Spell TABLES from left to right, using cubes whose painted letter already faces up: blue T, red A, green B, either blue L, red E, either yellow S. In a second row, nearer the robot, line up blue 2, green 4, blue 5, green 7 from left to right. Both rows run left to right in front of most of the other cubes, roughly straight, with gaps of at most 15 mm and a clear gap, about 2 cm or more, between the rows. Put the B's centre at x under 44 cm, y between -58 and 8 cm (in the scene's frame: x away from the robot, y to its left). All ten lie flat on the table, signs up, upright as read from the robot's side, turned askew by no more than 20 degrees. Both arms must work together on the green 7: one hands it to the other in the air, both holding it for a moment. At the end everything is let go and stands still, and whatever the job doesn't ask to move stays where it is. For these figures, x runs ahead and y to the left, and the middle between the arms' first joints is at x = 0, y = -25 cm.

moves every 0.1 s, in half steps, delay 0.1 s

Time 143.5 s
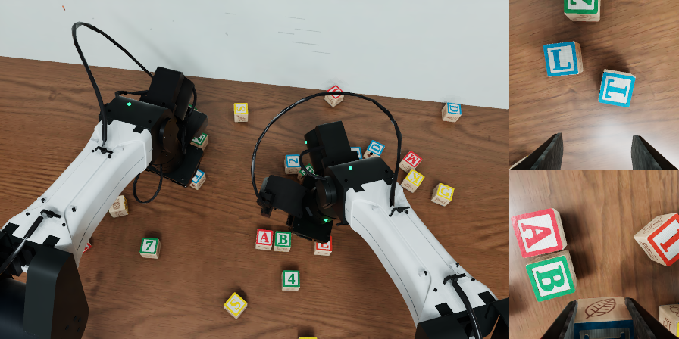C562 R524679317474596514523492597029 L471675340505597526592506461046

R501472488509478511490 L533516511496518496500
R501476490509480511490 L531518509496518496500
R500474498509482513490 L531520505494516497500
R498470504511484513490 L530516503493516495500
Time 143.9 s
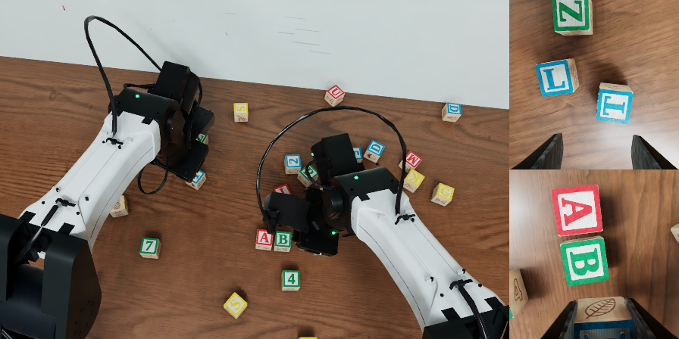C562 R526682311472596508514496599029 L473677343506597523589506456046

R497468508513486513490 L530514503495514494500
R497468510513488511490 L528512501495514494500
R495466511511488511490 L528512501496512496500
R497466510511490511490 L528514501496512496500
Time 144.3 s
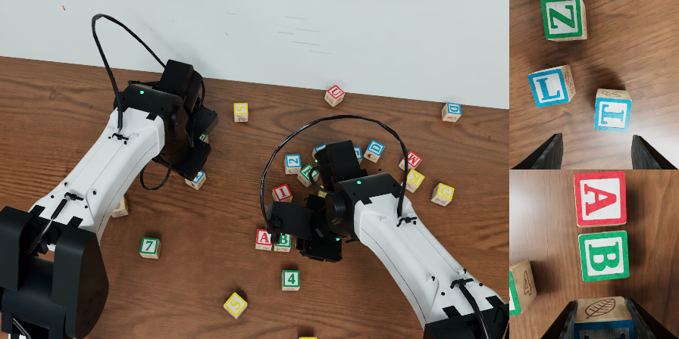C562 R526684309471595505509497600029 L474678344506598521588505452046

R497466512511492511490 L526512499497510494500
R495464515511494511490 L524510496497510494500
R494460519513496511490 L524506496497508494500
R494460519513496511490 L524506496497508494500
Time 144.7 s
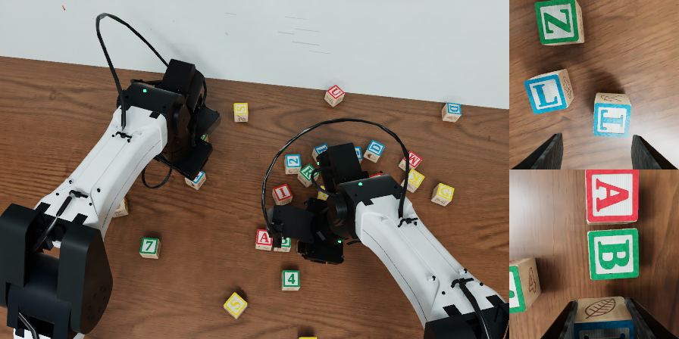C562 R527685307470595504506498600029 L474679345506598520587505450046

R494460519513496509490 L524506496497506494500
R494458523513498509490 L521506494497506494500
R494462521513498509490 L519506494498506496500
R494472519511498507490 L514504497
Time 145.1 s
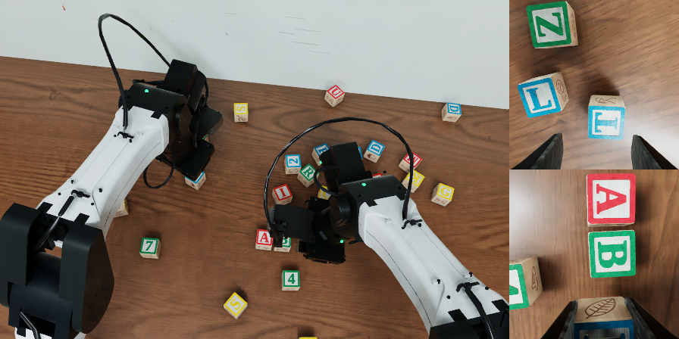C562 R527683307468595505506497600029 L475679345508598520586504449046

R495482515506498503490 L508502497
R497490510 L502500500
R499494508
R500498504
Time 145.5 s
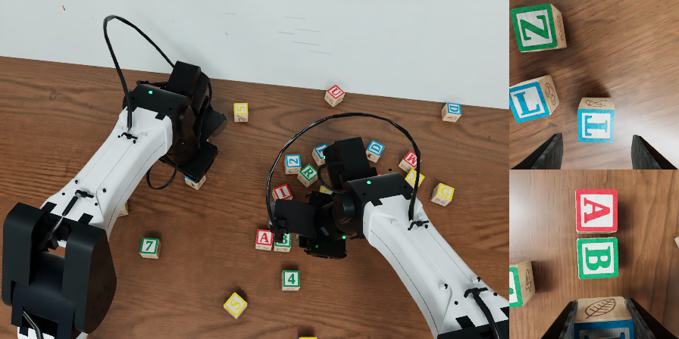C562 R526680310465593509505492600029 L477680344509598519585502448046

hold
hold
hold
R502504498
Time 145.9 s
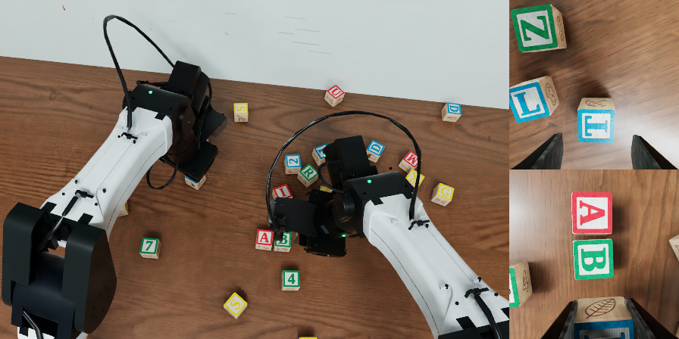C562 R526679310465593509505492600029 L477680344509598519585502448046

R502504498
R500522498494502499490 L494518497494498503500
R502538498492502499490 L489534493490498503500
R500544498490502497490 L487540493490498503500
R502554496488502497490 L489542493490498503500
R500554498490502497490 L491536495492498503500
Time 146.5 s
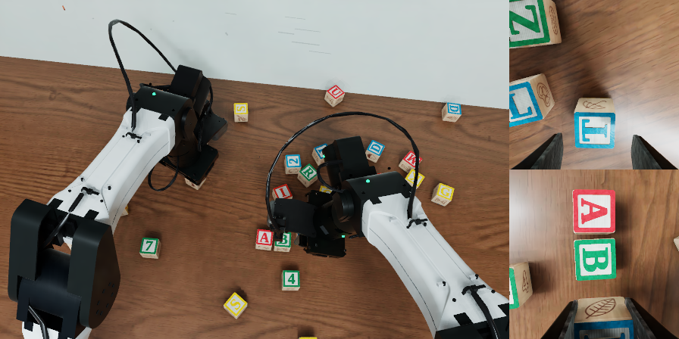C562 R526681310465594508505493600029 L477684343508598515585501448046

R500550498492502497490 L491534495494498503500
R500548496492502497490 L492530497494498503500
R501544494490502497490 L492524497
R501544492490502497490 L492524501
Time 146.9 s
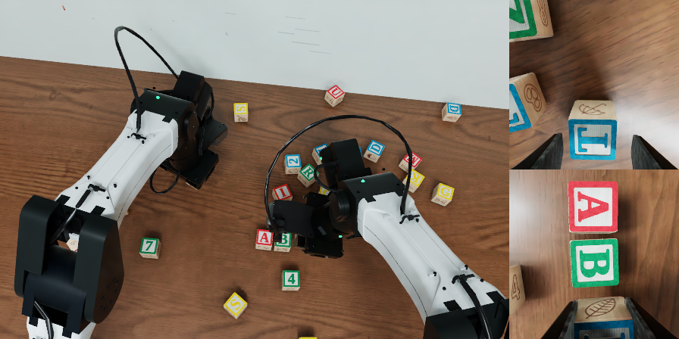C562 R526684310466594506505495600029 L477688342507599512585500448046

R501544494490502497490 L494524505
R499544494492502497490 L495526507
R500542496492502499490 L495524509
R500536496492500499490 L495514509
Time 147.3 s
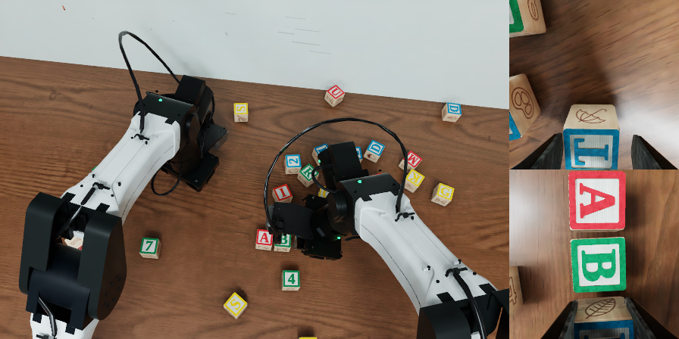C562 R526687310466594505505497600029 L477691342507599511585500448046

R499532492492500499490 L495508509
R499528494494502499490 L495504509
R499526494494502499490 L495504509
R499526494494502499490 L495504509
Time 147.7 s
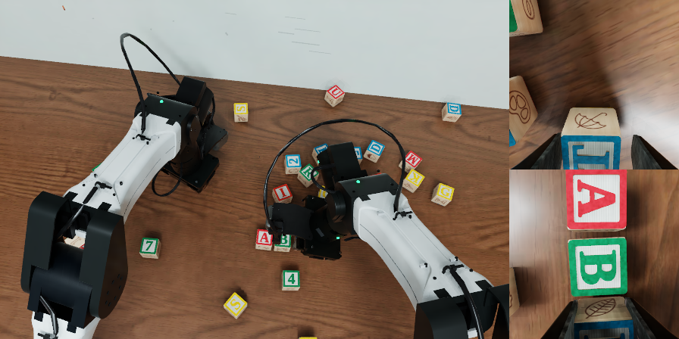C562 R526688310466594504505497600029 L477692342507599510585500448046

R499524494 L495504509
R499516494 L497504506
R500508496 L496504504
R500504496 L498502502
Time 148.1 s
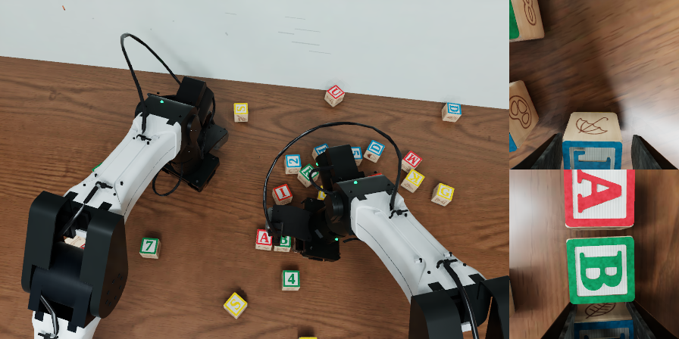C562 R526691310467594502505499600029 L477692343507599511585500448046

R500504496
R500504496
R500504496
R500504496
